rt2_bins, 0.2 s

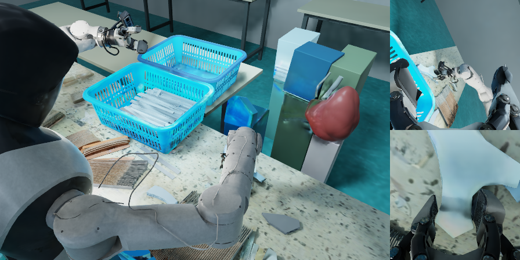R 559 -289 42, 26 18 -95, 54 -84 -1, 54. L 620 221 432, 54 -84 -1, -42 -28 87, 102. Camera -126 -639 888, 60 49 -64, 63 -78 0

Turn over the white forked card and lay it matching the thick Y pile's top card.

0 128 128 124 128 128 128 177 128 128 128 128 128 128 38
